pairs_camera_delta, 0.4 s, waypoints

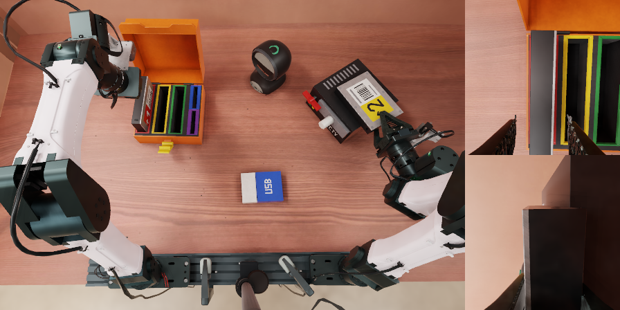R 388 -95 733, -27 -87 42, 7 42 91, 28. L -255 -166 707, 3 -3 100, 100 5 -3, 38. Camera 787, -2 -31 -95

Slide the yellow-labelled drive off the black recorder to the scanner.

R: position x=-2 y=+0 z=-21 rotation rx=+1.9 ry=-1.4 rz=+0.0 grip=-28 | L: position x=+42 y=+13 z=-10 rotation rx=+1.4 ry=+2.8 rz=-7.3 grip=+35
